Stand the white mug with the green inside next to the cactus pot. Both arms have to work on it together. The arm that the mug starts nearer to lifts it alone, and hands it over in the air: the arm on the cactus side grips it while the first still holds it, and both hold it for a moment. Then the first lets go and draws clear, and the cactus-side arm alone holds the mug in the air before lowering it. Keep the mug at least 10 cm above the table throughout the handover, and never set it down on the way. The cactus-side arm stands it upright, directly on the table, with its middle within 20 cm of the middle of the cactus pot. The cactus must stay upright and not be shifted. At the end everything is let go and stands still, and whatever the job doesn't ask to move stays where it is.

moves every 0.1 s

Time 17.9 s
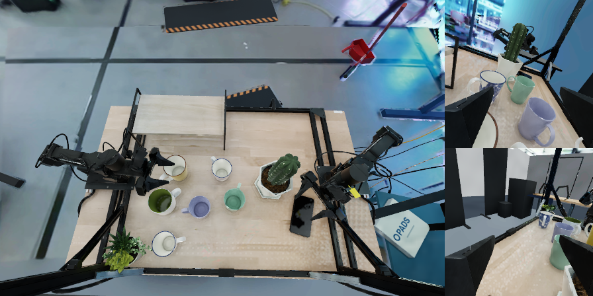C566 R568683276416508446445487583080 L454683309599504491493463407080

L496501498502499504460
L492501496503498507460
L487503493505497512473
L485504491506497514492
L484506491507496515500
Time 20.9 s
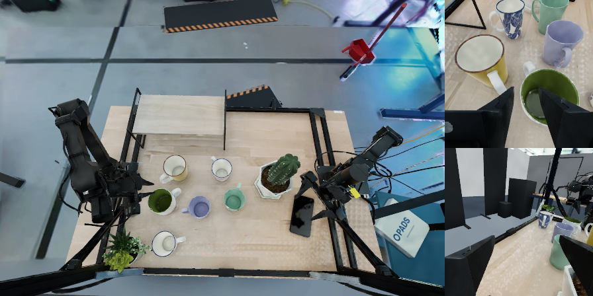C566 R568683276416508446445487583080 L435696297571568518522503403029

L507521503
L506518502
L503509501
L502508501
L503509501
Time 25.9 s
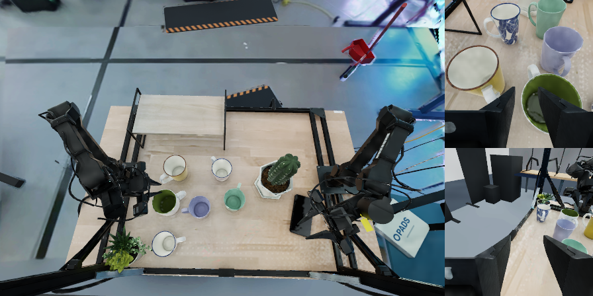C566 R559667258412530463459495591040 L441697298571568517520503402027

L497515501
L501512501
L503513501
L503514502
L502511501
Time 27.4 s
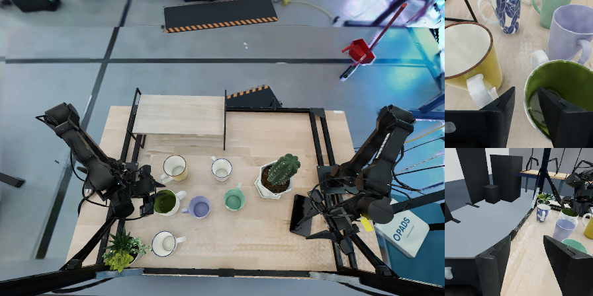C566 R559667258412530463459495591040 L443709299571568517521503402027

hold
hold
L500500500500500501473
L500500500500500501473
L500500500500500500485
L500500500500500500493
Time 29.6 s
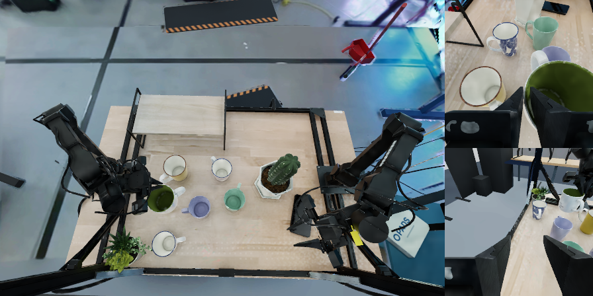C566 R547661254414542472468497595040 L447682297571569515517503402008

R483495498501504495500 L521470495500504499493
R483494499500503496500 L523472494500504499493
R483494500500503496500 L527477493500504499493
R482495501501504495500 L531481493499505499493
R483495501501504495500 L532484493500505499493
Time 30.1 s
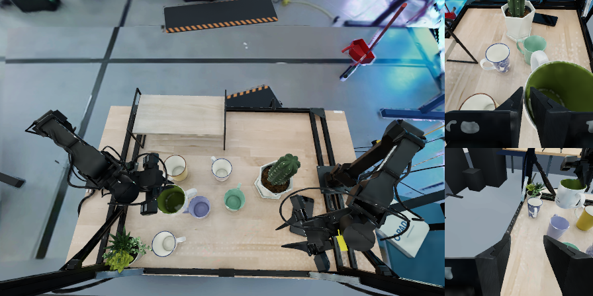C566 R539658254416549479474498597040 L460671294572569509510504401008

R483496502500504496500 L534488492500504498493
R482497502500504496500 L536492491499504499493
R482497503500504496500 L535493492499504499493
R483498503501503495500 L535494492499504498493
R483498504501503495500 L536497491500504498493
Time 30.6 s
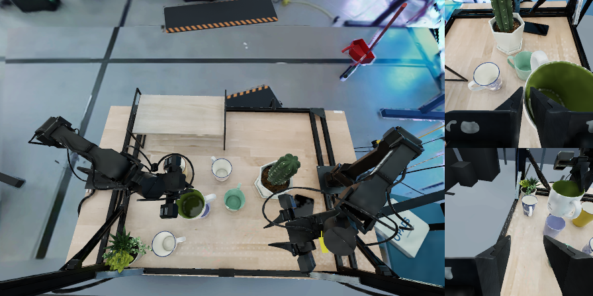C566 R530657255419556484480499598040 L478670291572569504503503400008

R483498504500503495500 L535498491500505499493
R483499504500504496500 L535497491500505499493
R483499505501504496500 L536497492499504499493
R483499505501504495500 L536498491499504499493
R484499506500503496500 L533497492499504498493
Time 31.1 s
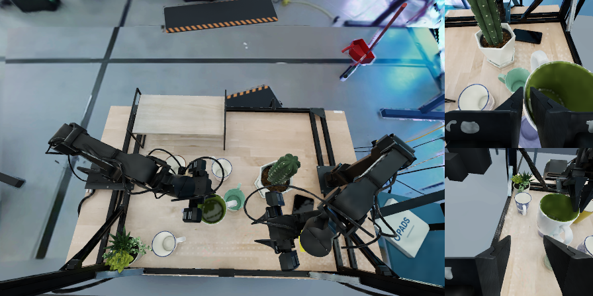C566 R522657257422562490486499599040 L494671287572569499496502400008

R486500505500503496500 L530497493500504498493
R488500504501502497500 L525497494500503499493
R491499503500502498500 L520496495
R493501503500502498500 L515496495499502499493
R494500502 L512497497
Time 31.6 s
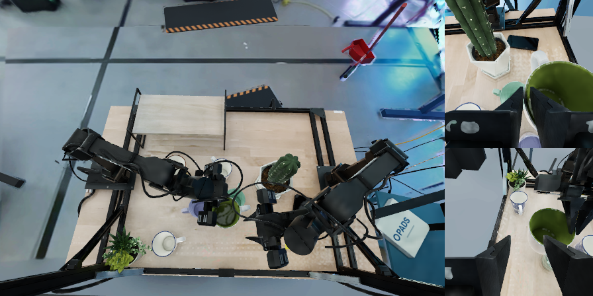C566 R516657260425566493491499600040 L506671284572569495491502400008

R495500502500501498500 L511497498
R496500501 L509497498500501499493
R497500502 L507496498
R497500501500501499500 L506496498
R498500500 L505496499
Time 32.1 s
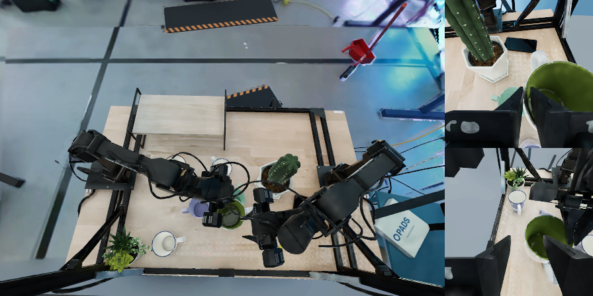C566 R514657260427568494492500600040 L510671283572569494489502401008

R498500501 L506496499
R497500502 L506497499500501499493
R498500501 L504497499
L502496499
L500497499
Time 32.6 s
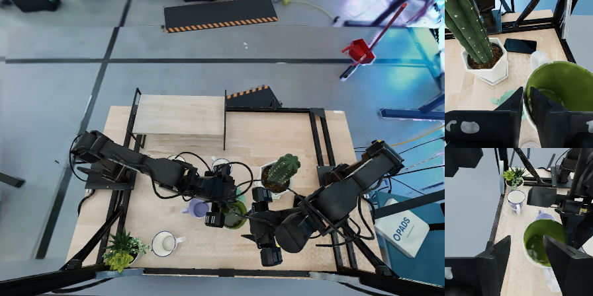C566 R514657261427568495493500600040 L512671283572569493488503401008

L500497500
L501497500
L501497500
L500498500
L500498499
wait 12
R496509500501501499500
R493515500502501498500
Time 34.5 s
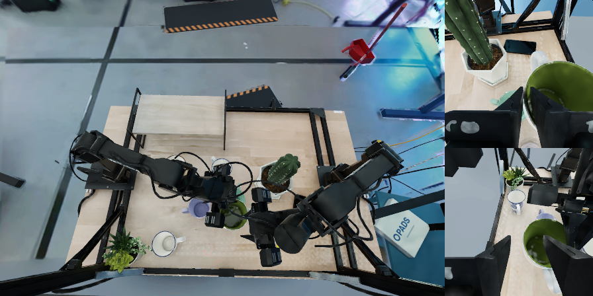C566 R513659261427568495493499600040 L512671283573568493488502401008

R490524499502500497500
R490524500502500498500
R491522500502501498500
R495512499
R496509499
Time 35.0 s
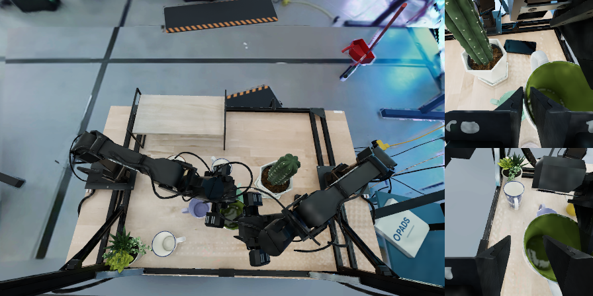C566 R509668261430571498493496600040 L512671283573568493488502401008

R496509500
R496511500
R497509500
R497508499500500499500
R498507500
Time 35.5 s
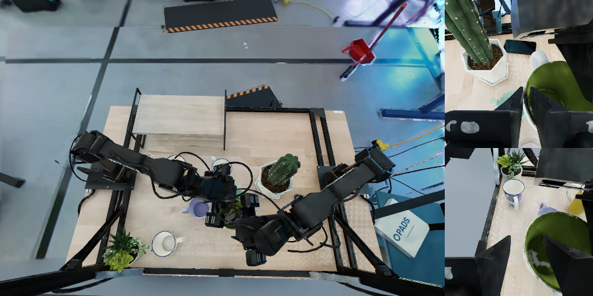C566 R507673260430571498494497600040 L512671283573568493488502401008

R498505500
R498504500
R498505500
R499505499
R499504499
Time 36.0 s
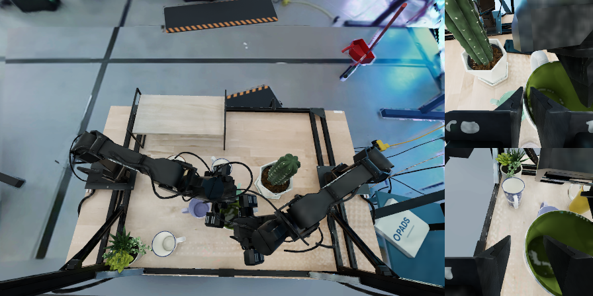C566 R506675260430571498494497600040 L512671283573568493488502401008

R500502499
hold
hold
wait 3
R500500501501500500460
R500500501501500500460
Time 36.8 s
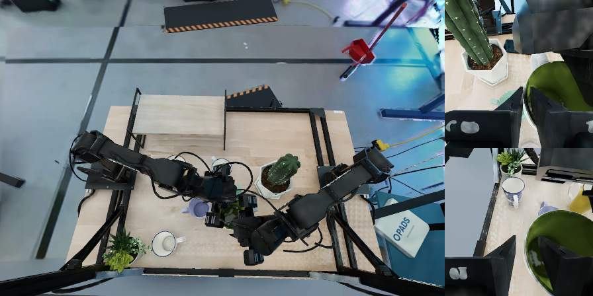C566 R506675261430571498494496600018 L512671283573568493488502401008

R500501500500500500473
R500500500500500500491
R500500500500500500491
R500499500500500500491
hold
hold
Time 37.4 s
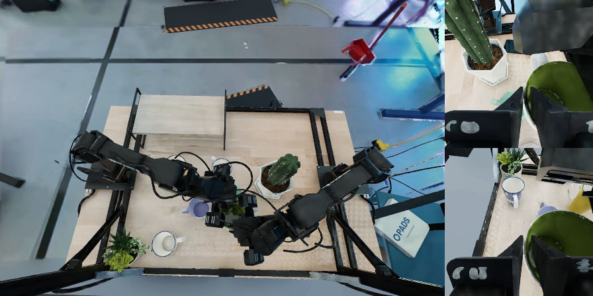C566 R506675261430572498493496600009 L512671283573568493489502401008

hold
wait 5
L500499501500500500533
L500500500500500500533
L500500500500500500525
L500505500500500501506
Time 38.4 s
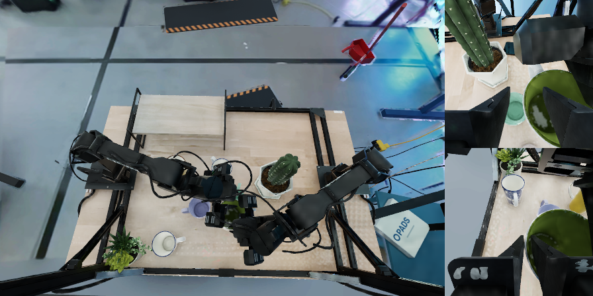C566 R507676261431572499493496600008 L512669283574567493489502401039

R500498500 L499503500
R500498499
hold
L493489501
L486480503
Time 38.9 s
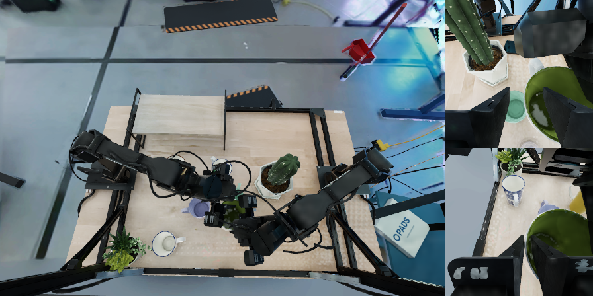C566 R507676260431572498493496600008 L510668283573568493488502401039

L476470503
L470466504
L465465504
L464467505
L463468505
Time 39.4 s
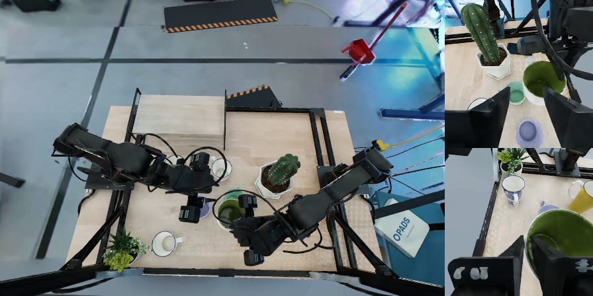C566 R507676260431572498493496600008 L494651285573567493488502401039

L462469505
L469476504
L477482504
L489492502
L496497501
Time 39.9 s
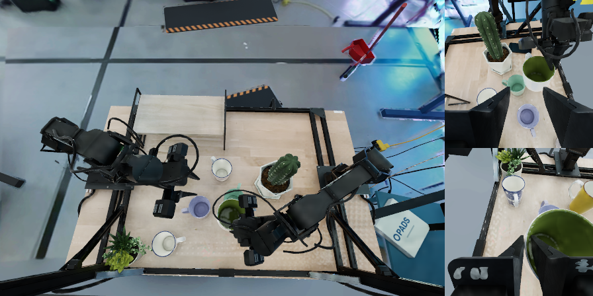C566 R507676260431572498493496600008 L483641286574567493488502401039

hold
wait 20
R513501501500499499492
R526501501501497499492
R535501500501496499492
R537502499501497499492
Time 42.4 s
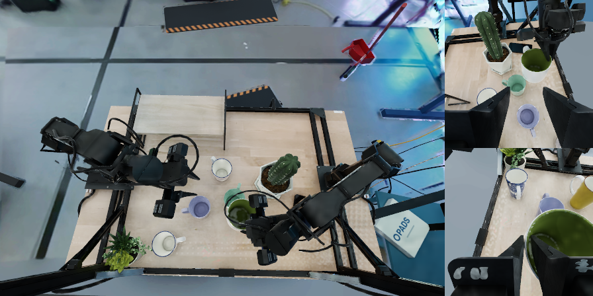C566 R517676260432573496489495599008 L483641286574567493488502401039

R537503499501497499492
R537504500501497499492
R537506500501497499492
R536506500501497499492
R535510500501496499492
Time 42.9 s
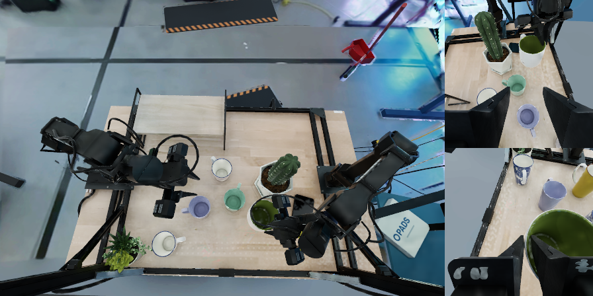C566 R536678260433574494484494598008 L483641286574567493488502401039

R535514501502497499492
R534515500502497499492
R528521500501497499492
R522528501501496499492
R519531501502496499492
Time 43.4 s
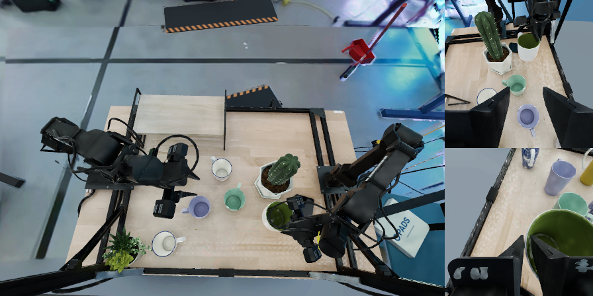C566 R550688260435575491477491597008 L483641286574567493488502401039

R512533500501497499492
R504535500501498499492
R500534501
R500523501501499499492
R501518500
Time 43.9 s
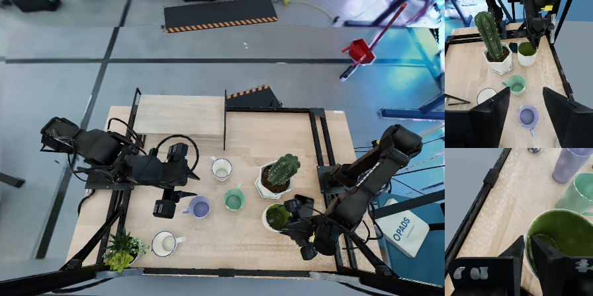C566 R552702260436576490475491596008 L483641286574567493488502401039

R501518500
R500518500
R500515500
R500512500
R500510500
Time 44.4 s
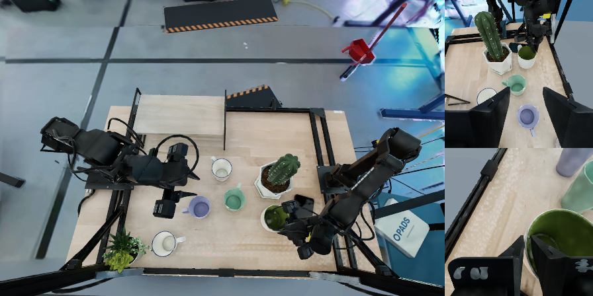C566 R552709260436576490475491596008 L483641286574567493488502401039

R501509500
R501507500
R501506501
R500506501
R501507501
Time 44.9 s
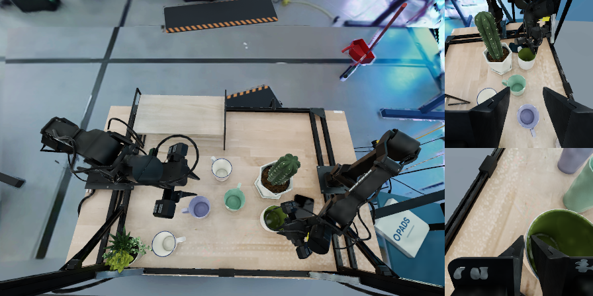C566 R552711261436576490475491596008 L483641286574567493488502401039

R501505500
R501503500
R501503501
R501503501
R501503501
R501503501
hold
R501502501
R501502501
R501502501
R501502501
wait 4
R501502501
hold
R501502501
hold
hold
R500501500500499500532
R500501500500500500532
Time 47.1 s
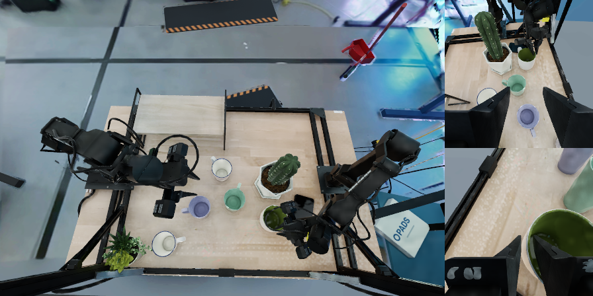C566 R552712261435575490474491596024 L483641286574567493488502401039

R506493502501500500525
R510481502500500500506
R517471505
R522466505
R525465506
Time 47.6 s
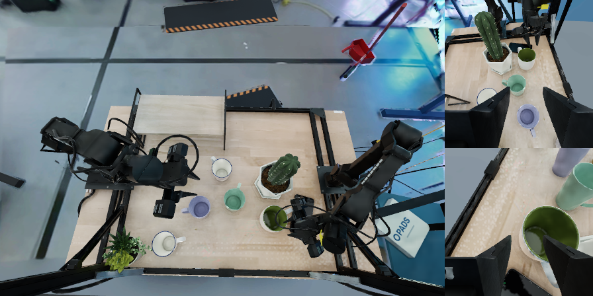C566 R560701262436576491474490596039 L483641286574567493488502401039

R526466507
R521472505
R515479504
R508490502
R502496500
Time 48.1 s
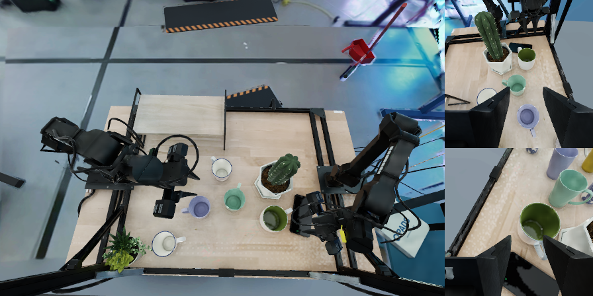C566 R568691265435576491474490596039 L483641286574567493488502401039

hold
hold
hold
hold
hold
